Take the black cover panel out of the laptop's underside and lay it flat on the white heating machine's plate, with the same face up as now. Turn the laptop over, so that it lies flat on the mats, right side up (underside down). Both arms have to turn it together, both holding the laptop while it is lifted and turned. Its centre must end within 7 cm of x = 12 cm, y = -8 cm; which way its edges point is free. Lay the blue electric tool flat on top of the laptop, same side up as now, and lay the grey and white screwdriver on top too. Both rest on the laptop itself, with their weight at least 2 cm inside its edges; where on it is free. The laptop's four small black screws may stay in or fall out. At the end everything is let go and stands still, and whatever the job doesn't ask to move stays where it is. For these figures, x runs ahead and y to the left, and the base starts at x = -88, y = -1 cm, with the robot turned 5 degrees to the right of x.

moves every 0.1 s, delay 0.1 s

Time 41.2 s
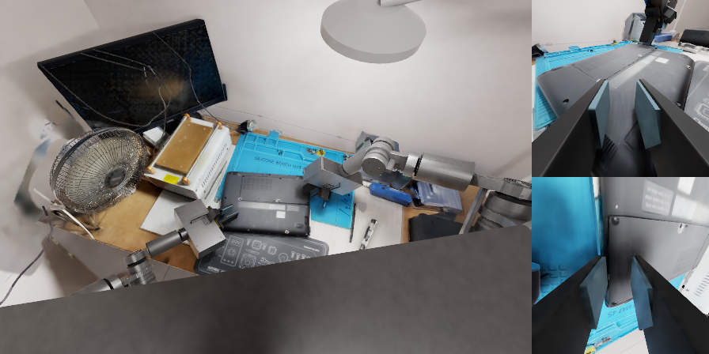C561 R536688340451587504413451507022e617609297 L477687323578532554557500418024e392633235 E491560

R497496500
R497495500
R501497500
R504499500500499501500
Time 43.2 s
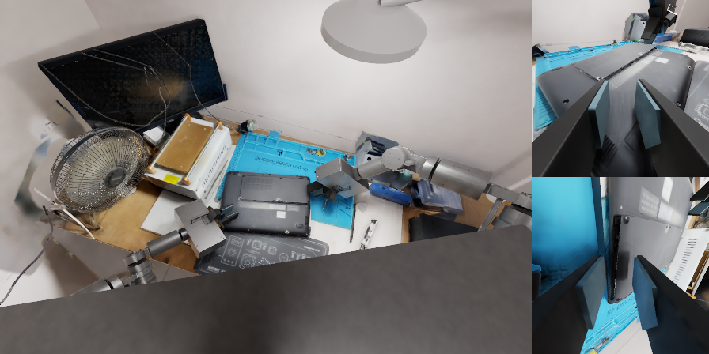C561 R539688341431572505428430506025e624612290 L477687323578532554557500418024e393633235 E491560

R500503499501501507500
R500503499500500507500
R500502500500500506500
R500501500500500503500
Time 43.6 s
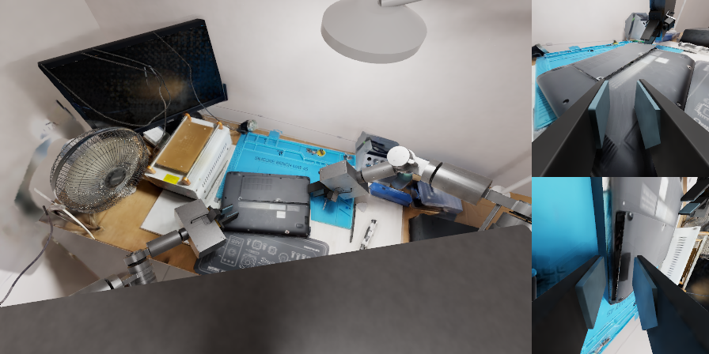C561 R539689341424565507436424505025e623615287 L477687323578532554557500418024e393633235 E491560

hold
hold
hold
R499499500 L499495499
R498499501 L498489498
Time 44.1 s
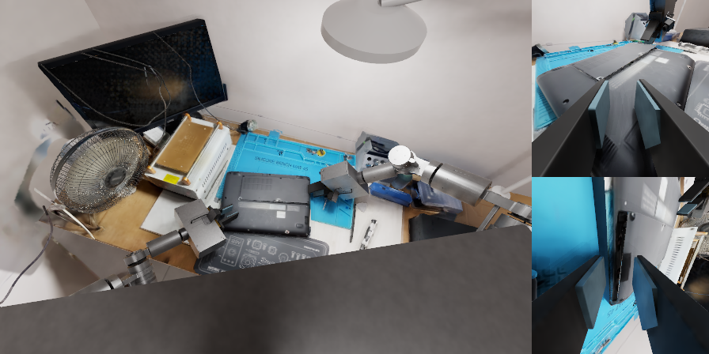C561 R539689341424564507436423505025e623615287 L477687323577533554557501418024e391633235 E491560

R498499501 L497486497
R498499501 L498486498499500499500
L498486498
R498500501 L497486498
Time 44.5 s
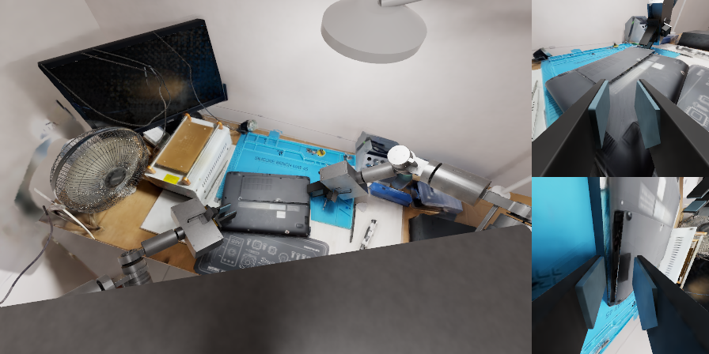C561 R538689341424564507436423505025e622615287 L476681322577533554557499418024e386632234 E491560

L498491498
R498499501 L497492497494501496500
R497498501 L496489496488501492500
R497498501 L496490497491500494500
